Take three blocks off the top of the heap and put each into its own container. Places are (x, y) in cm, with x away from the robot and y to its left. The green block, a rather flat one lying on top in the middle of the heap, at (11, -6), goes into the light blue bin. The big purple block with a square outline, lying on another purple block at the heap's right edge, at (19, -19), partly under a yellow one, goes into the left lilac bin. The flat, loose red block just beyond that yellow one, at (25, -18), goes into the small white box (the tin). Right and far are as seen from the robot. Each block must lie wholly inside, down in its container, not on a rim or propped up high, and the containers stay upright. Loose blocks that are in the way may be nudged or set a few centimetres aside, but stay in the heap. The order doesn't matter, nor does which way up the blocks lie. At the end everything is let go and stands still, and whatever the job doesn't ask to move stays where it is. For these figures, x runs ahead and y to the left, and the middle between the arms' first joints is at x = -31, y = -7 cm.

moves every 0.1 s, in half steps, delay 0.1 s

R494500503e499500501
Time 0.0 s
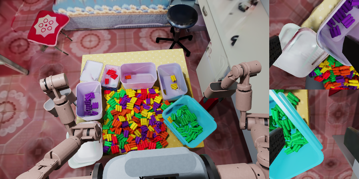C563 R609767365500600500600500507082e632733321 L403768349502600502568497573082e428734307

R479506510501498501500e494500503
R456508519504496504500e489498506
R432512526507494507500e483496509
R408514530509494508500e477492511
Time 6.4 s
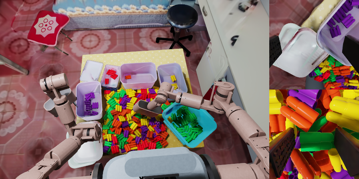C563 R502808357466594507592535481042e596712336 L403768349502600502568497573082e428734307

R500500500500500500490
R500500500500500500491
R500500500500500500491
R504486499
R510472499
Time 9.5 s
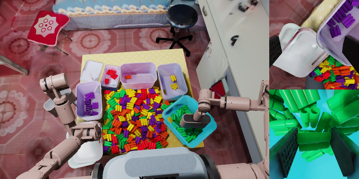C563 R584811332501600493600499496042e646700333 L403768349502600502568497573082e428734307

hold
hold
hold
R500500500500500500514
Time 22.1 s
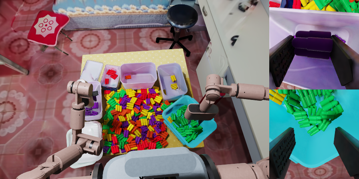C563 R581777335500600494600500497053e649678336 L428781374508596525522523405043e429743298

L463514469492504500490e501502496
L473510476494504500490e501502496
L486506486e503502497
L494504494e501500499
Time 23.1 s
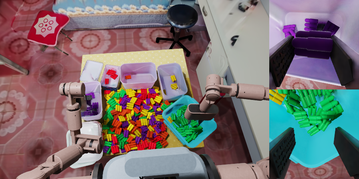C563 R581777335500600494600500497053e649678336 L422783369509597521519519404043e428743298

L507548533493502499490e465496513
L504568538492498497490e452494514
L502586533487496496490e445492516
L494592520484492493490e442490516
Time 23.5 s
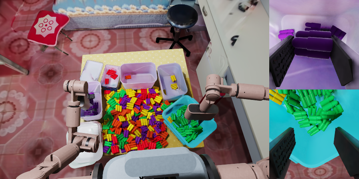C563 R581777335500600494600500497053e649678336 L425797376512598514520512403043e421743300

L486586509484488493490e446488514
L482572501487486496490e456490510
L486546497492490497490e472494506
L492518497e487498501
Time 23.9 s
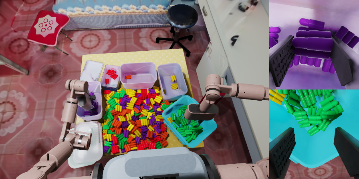C563 R581777335500600494600500497053e649678336 L422812376515599506529501404043e413741302

L497502500
hold
hold
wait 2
L500500500500500500514
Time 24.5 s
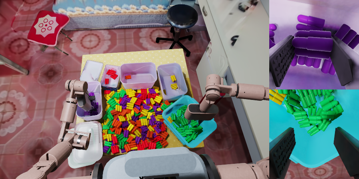C563 R581777335500600494600500497053e649678336 L422812376515599506529501404043e412741302

L500500500500500500512
hold
hold
hold
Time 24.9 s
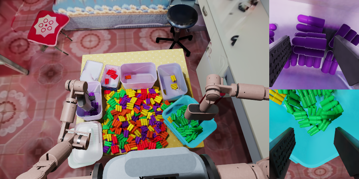C563 R581777335500600494600500497053e649678336 L422812376515599506529501404055e412741302

hold
L501472493506504503500
L501444484510506504500
L501414476514508506500
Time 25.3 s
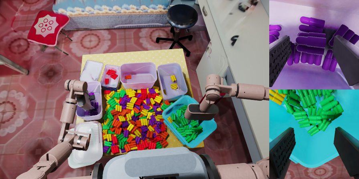C563 R581777335500600494600500497053e649678336 L422805376514599510527506404055e412742301

L501398467517510508500
L508388472517512508500e494510489
L517390472516510507500e496498504
L537398486508506503500
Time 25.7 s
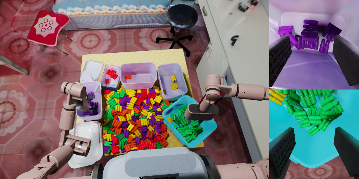C563 R581777335500600494600500497053e649678336 L424783370510597520519518404055e414744299

L554406500
L540444506
L514480506
hold
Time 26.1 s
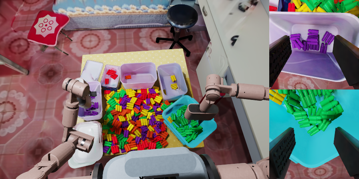C563 R581777335500600494600500497053e649678336 L431772370510597521518519404055e417740304

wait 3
L501502501e501502499
L507506504501496501500e503502497
L514510511503490500500e504504496
L523514517503486497500e506506494
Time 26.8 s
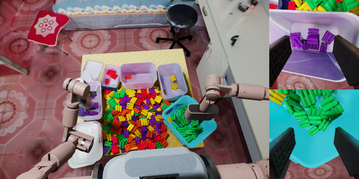C563 R581777335500600494600500497053e649678336 L431772371508597522522520405055e418741303

L530518521504482496500e508506494
L538522524506480494500e511508491
L547526527506476494500e514508491
L552528530507474493500e516508490
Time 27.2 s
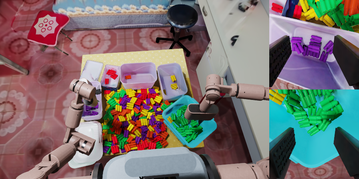C563 R581777335500600494600500497053e649678336 L439777376508596527539522411055e420742302

L559530531508474491500e517510489
L567532530508472489500e518510487
L575532529510470487500e520510486
L581534527511470486500e521512484
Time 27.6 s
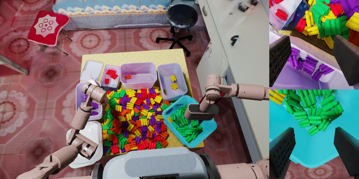C563 R581777335500600494600500497053e649678336 L452783383508593535560524424055e423744299

L586532524511472483500e521512484
L592532518511474480500e521510484
L598528515510476479500e521510484
L600528510508476477500e524508484
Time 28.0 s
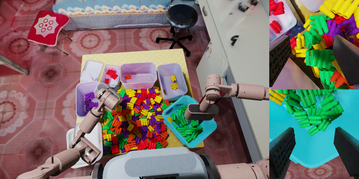C563 R581777335500600494600500497053e649678336 L470789387513588545578519441055e427746296

L602524505510478476500e523510483
L603522498508480475500e521510482
L603518493507482473500e521508484
L602514488504486473500e521508484
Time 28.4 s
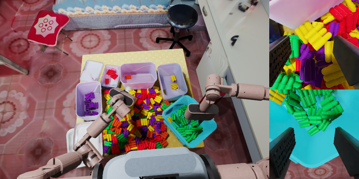C563 R581777335500600494600500497053e649678336 L491793388521582553590506456055e432748293

L596512483503488475500e520506486
L590510480503490475500e517506486
L583510479503492477500e516506484
L575508479501492479500e516504487
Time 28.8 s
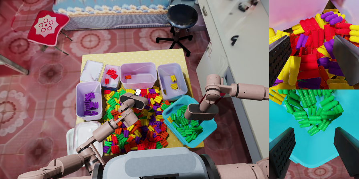C563 R581777335500600494600500497053e649678336 L510795385530576557593489465055e435749291

L565504480500496483500e513502490
L552502481500498486500e510502493
L537502486500498489500e507502493
L521502490500498494500e504502496
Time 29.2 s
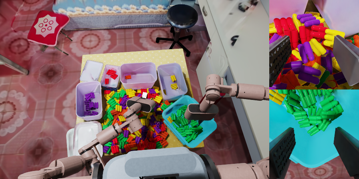C563 R581777335500600494600500497053e649678336 L520796381537573558592479468055e437749289

L508500497e503500500
hold
hold
hold
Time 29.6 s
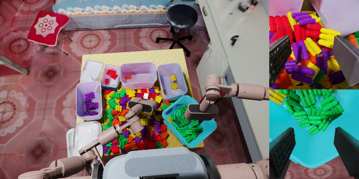C563 R581777335500600494600500497053e649678336 L521796381537572558592478468055e438749289

hold
L510504504501506501489
L523506508501510501489
L521504510501510501494
L523504511504510501482
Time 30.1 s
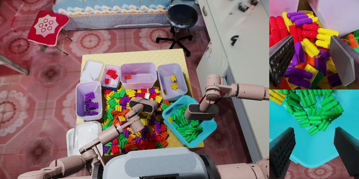C563 R581777335500600494600500497053e649678336 L524797382539572557591479464045e438748291

L524506513506510503483
L525506511504510504492
L523504511503510503500
L524504513504510501482
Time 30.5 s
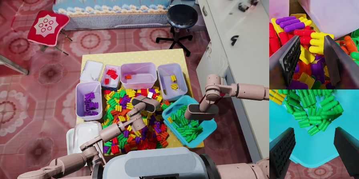C563 R581777335500600494600500497053e649678336 L529799384542571556588482456029e440745294

L525504511504510501483
L527506513503512503493
L523504511503510503500
L520508511504508501494e517490506
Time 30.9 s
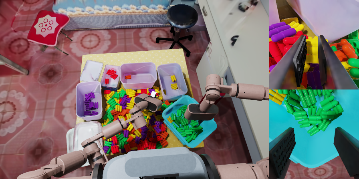C563 R581777335500600494600500497053e649678336 L534800387545571554585485449013e442742297

L518516510503508500494
L516518507500506500500
L509514506
L503512506
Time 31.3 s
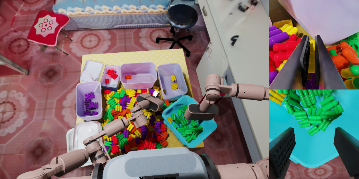C563 R581777335500600494600500497053e649678336 L537803388548570553582486445006e444741298

L496510490
L491506477
L493506476
L491506477e497524472
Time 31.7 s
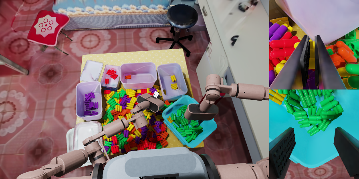C563 R581777335500600494600500497053e649678336 L538802386548569554582486444005e443742297

L491506475e497524469
L494508480
L490496490500498500510
L484482496500494500510
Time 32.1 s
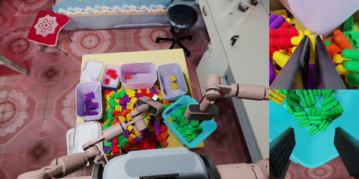C563 R581777335500600494600500497053e649678336 L536803382548570553582486445011e442745293

L483486500497492497515
L486494503496490499511
L489498506496490499500
L493498504
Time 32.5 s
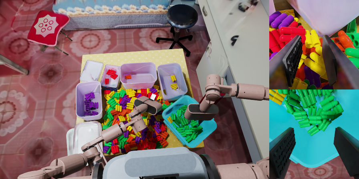C563 R581777335500600494600500497053e649678336 L532802382544571555586484451026e441746292

L494498503499496499509
L493500504497492497509
L492502506497492497500
L493502504497494500500
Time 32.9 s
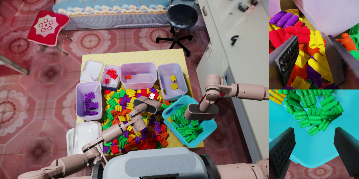C563 R581777335500600494600500497053e649678336 L531801383543571556587482455034e442746291

L492500503497494500509
L494500503499494499509
L494500503499494499500
L496500501499496499500e494498509
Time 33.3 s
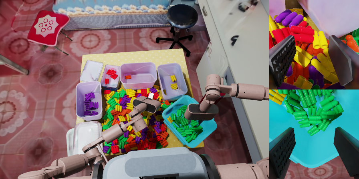C563 R581777335500600494600500497053e649678336 L530801384541571557589481459043e442746291

L496500501499496499500e493496510
L496500504499496499500
L496500504
L497498503499498499508
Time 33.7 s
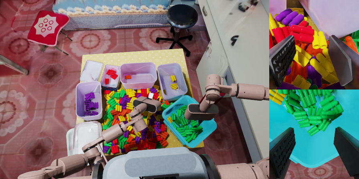C563 R581777335500600494600500497053e649678336 L530801384541571557590479462043e442746291

L496500501497496500508
L494500503
L494500503499496499500
L496500504
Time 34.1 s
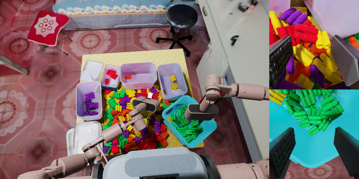C563 R581777335500600494600500497053e649678336 L528802385540572557591478464050e442746291

L496502501499496499500
L496500501499494499500
hold
Le493496510
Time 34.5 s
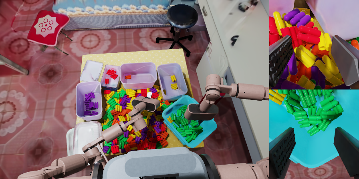C563 R581777335500600494600500497053e649678336 L527801385539572558592477467050e442746291

Le492496511
hold
hold
hold
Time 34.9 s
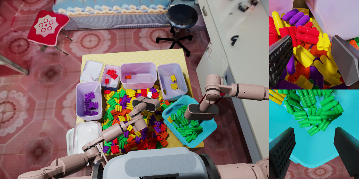C563 R581777335500600494600500497053e649678336 L528801385539572557592477467050e442745293

hold
L506510508e497488520
L510530527e493466550
L504534535e493460555
L496518524e497476531
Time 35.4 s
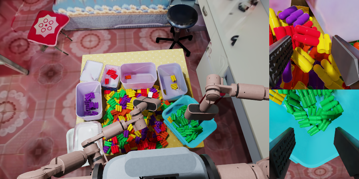C563 R581777335500600494600500497053e649678336 L529806389539572557592476468050e441742297

L497502508
hold
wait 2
L501502501
L500504503501500501500
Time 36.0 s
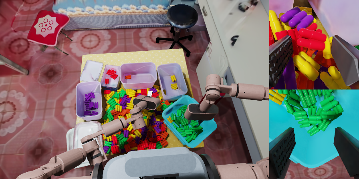C563 R581777335500600494600500497053e649678336 L529807390538572558592477468050e441741299

L503502503e520506483
L503502503e524506482
L506504500
L504506501
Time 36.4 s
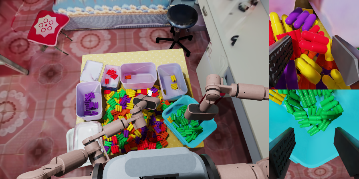C563 R581777335500600494600500497053e649678336 L528807391537572558592478468051e443741298

L500500500
L500500500
hold
hold
